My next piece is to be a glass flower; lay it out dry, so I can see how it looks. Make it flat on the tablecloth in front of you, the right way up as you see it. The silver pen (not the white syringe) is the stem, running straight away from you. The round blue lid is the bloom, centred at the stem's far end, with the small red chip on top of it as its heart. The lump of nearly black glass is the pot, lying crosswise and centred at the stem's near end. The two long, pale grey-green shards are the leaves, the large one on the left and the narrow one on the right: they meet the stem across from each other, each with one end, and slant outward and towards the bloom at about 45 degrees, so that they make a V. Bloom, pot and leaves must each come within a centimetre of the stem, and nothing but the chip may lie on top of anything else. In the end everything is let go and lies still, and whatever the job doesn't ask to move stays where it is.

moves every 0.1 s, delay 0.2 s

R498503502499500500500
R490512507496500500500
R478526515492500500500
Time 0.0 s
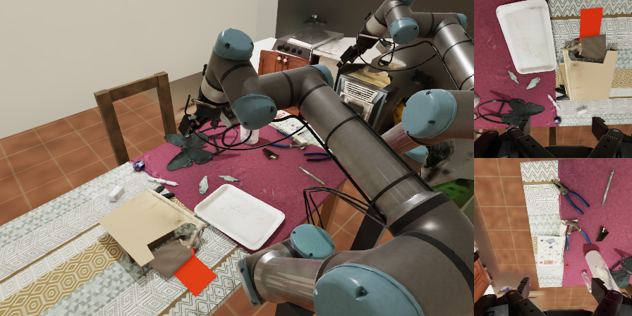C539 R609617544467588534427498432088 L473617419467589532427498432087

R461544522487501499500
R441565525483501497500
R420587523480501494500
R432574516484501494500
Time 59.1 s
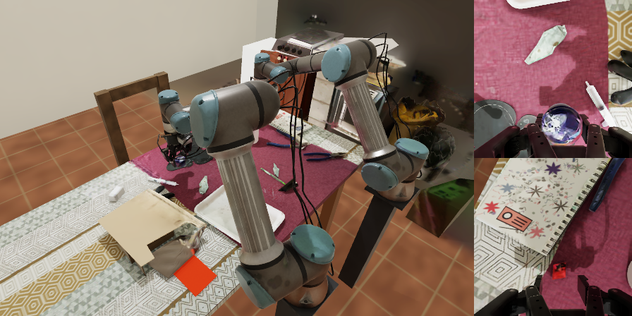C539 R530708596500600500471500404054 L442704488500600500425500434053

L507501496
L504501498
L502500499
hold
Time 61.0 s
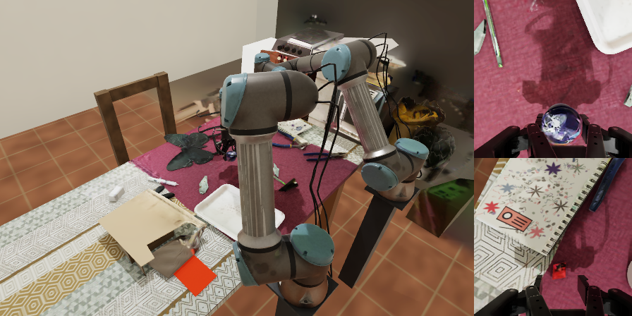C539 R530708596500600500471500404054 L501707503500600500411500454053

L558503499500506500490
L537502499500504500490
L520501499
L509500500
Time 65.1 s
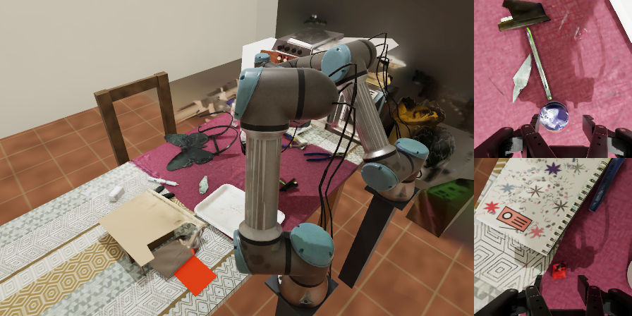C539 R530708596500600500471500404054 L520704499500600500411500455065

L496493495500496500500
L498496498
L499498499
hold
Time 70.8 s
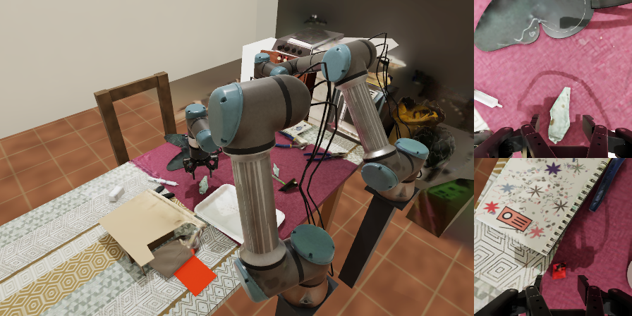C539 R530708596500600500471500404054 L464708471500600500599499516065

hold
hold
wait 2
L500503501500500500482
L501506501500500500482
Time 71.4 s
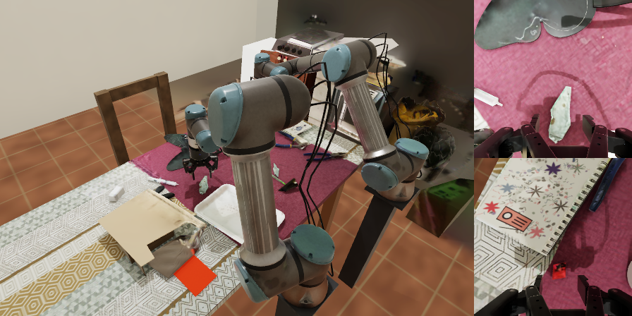C539 R530708596500600500471500404054 L464708471501600500599499517065

L501509501500500500482
L501510501
L501510501
L501510501
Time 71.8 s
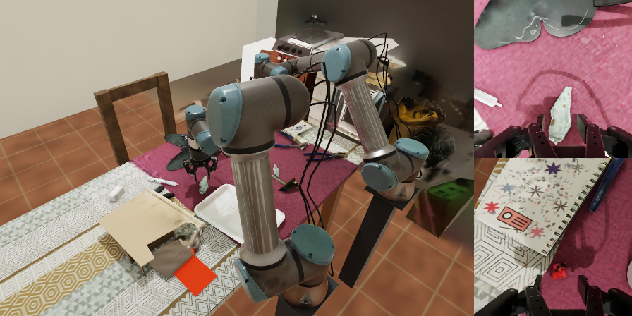C539 R530708596500600500471500404054 L464710471501600500599499517047

L501508501
L501508501
L501507501
L501507501
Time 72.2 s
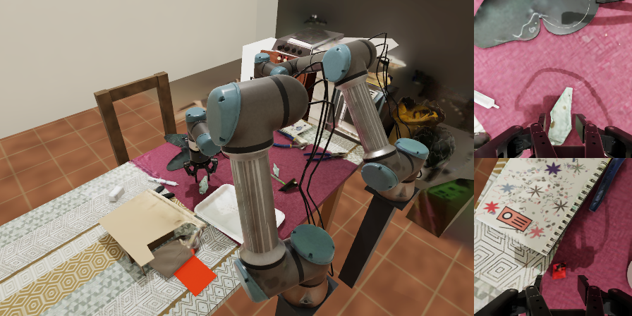C539 R530708596500600500471500404054 L464712471501600500599499517047

L501506501
L501506501
L501505501
L501505501
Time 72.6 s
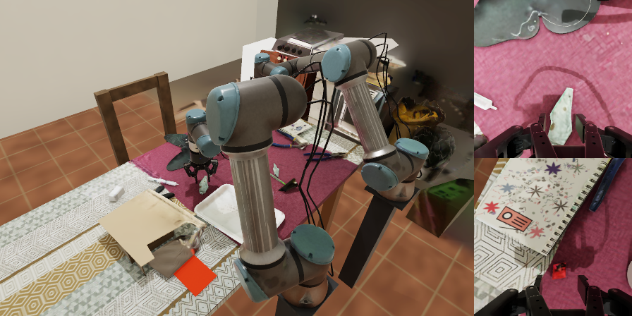C539 R530708596500600500471500404054 L464713471501600500599499517047

L501505500
L501505500
L501504500
L501504501
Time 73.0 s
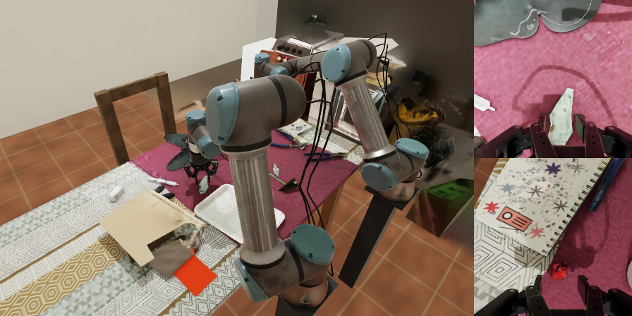C539 R530708596500600500471500404054 L464715471501600500599499517047

L501504501
L501504501
L501505501
L501504501
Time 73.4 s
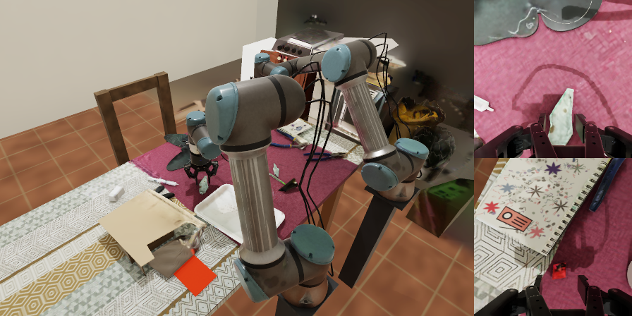C539 R530708596500600500471500404054 L464715471501600500599499517047

L501503501
L501502501
hold
hold
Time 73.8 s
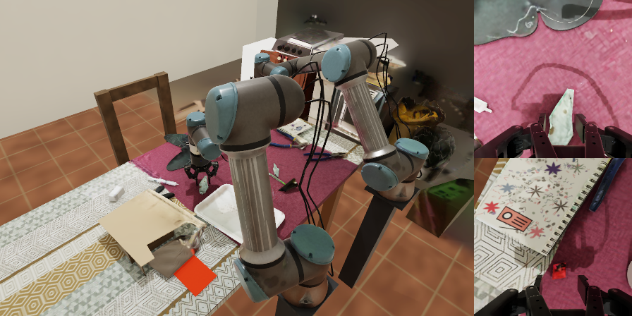C539 R530708596500600500471500404054 L464716471501600500599499517047

hold
L500501500
hold
L500502500
L500502499
L500502499
L500502500
L500502500
L500502500
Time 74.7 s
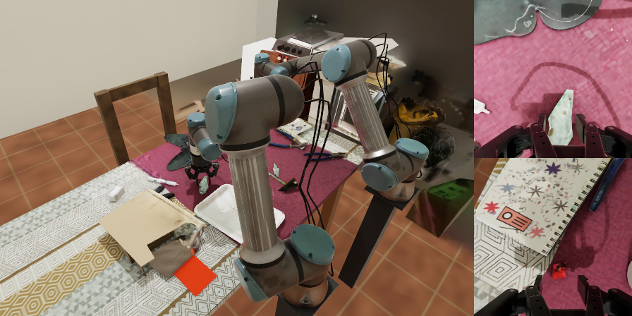C539 R530708596500600500471500404054 L464717471501600500599499517047

L500502500
L500503500
L500503500
L500503500
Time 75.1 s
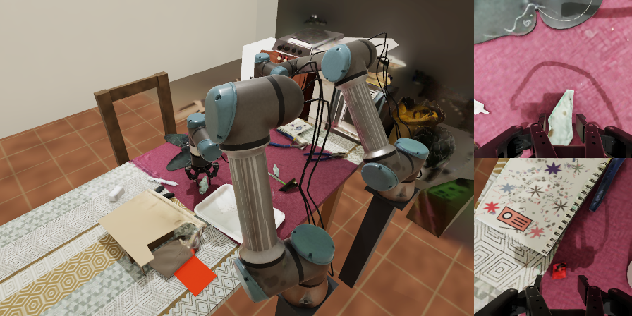C539 R530708596500600500471500404054 L464718471501600500599499517047

L500502500
L500502500
L500502500
L500502500
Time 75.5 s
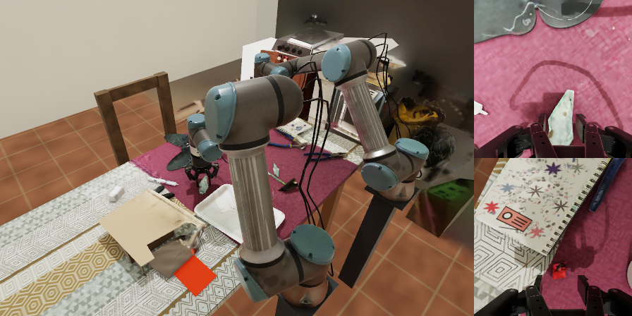C539 R530708596500600500471500404054 L464718471501600500599499517047

L500502500
L500500500
hold
L500499500
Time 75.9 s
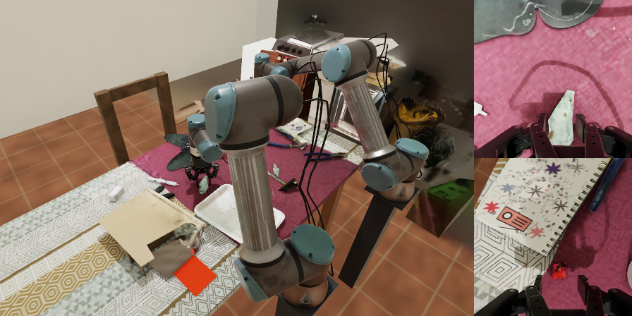C539 R530708596500600500471500404054 L464719472500600500599500517047

L500498499
L500497499
L500496499
L500495500
L500495500
L500496501
L499496501
L499497501
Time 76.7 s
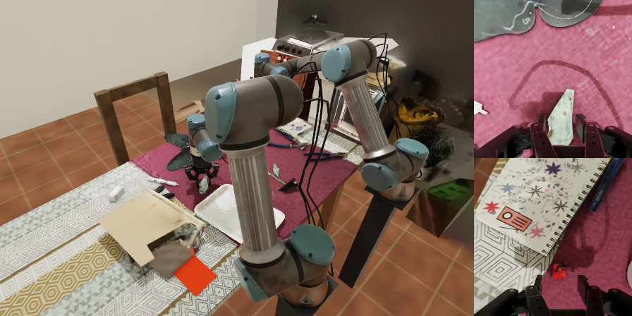C539 R530708596500600500471500404054 L465718471501600500599499517047

L499497501
L499498500
hold
hold
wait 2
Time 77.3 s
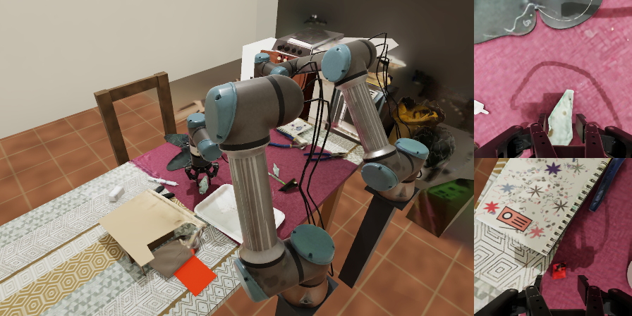C539 R530708596500600500471500404054 L464717471501600500599499517047

hold
L500501500500500500460
L500501500500500500460
L500501500500500500460
hold
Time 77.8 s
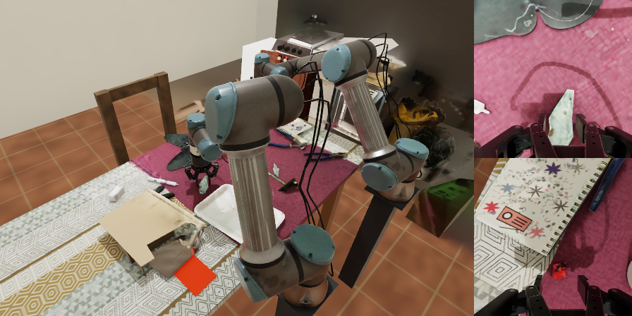C539 R530708596500600500471500404054 L464717471501600500599499517047

L501501500500500500464
L501501500499500500464
L501501500499500500464
hold
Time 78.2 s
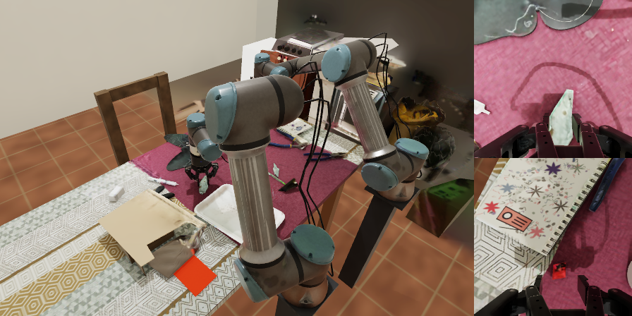C539 R530708596500600500471500404054 L464717471500600500599500517036

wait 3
L500489500
L500478500
L504467499
L508456501
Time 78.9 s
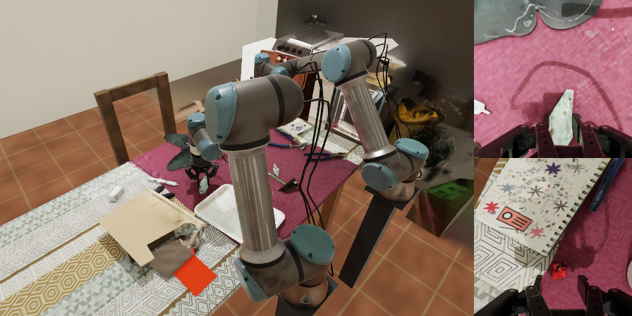C539 R530708596500600500471500404054 L464717471501600499599500517036

L518452500501507500490
L527450500501515500490
L524461500501515500490
L518473500501512500490
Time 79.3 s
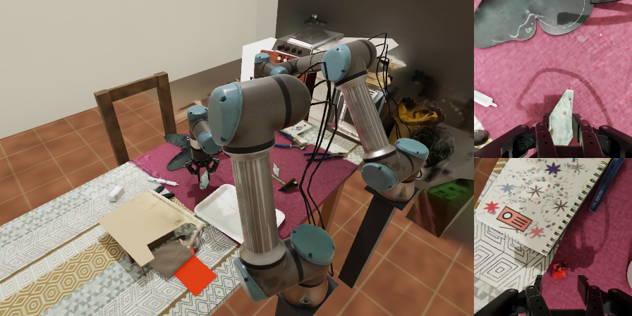C539 R530708596500600500471500404054 L467707471501600499599500514036

L511484499500508500490
L506491500500504500490
L503495500
L502497500
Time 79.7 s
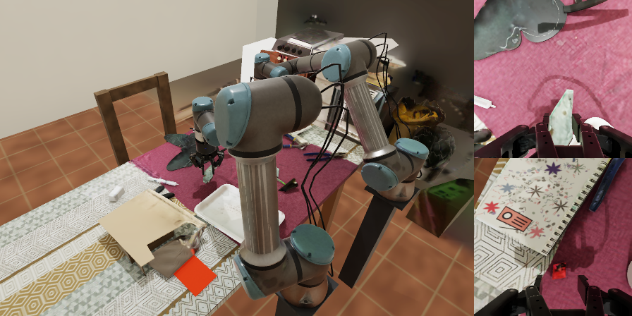C539 R530708596500600500471500404054 L471701471500600500600500505036

L501498500
hold
hold
hold
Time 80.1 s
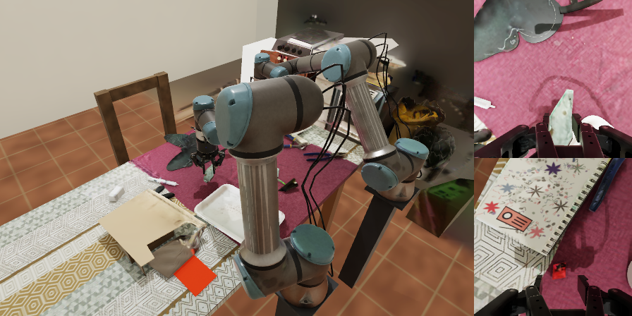C539 R530708596500600500471500404054 L472700471500600500600500503036

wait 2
L502501501500502500490
L510502504500507500490
L521503508500516500490
L535505513500526500490
L550506516500536500490
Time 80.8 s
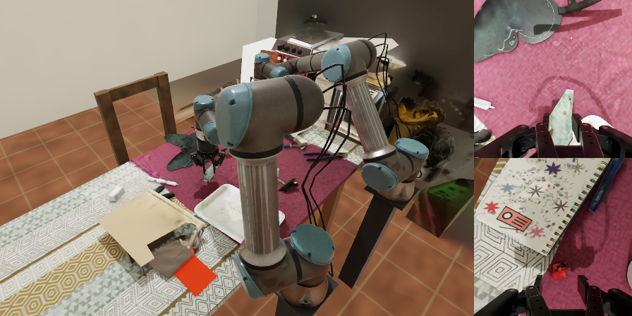C539 R530708596500600500471500404054 L473700472500600500600500500036

L562507518500545500490
L573508519500552500490
L581509517500558500490
L586510515500562500490
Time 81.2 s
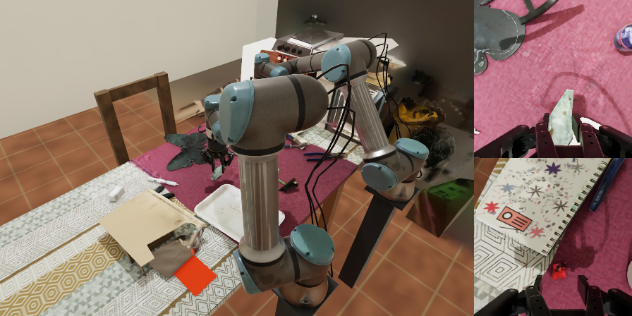C539 R530708596500600500471500404054 L485702475500600499595499470036

L588510511500564500490
L587510507500563500490
L582510503500561500490
L575509500501556500490
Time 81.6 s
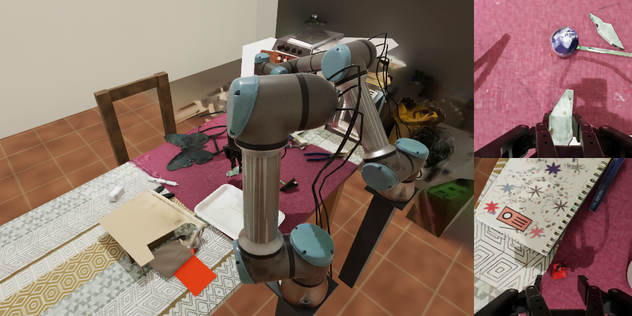C539 R530708596500600500471500404054 L506704479500600499568499426036

L566508498501550500490
L554507496500541500490
L540505497500530500490
L526503497500520500490
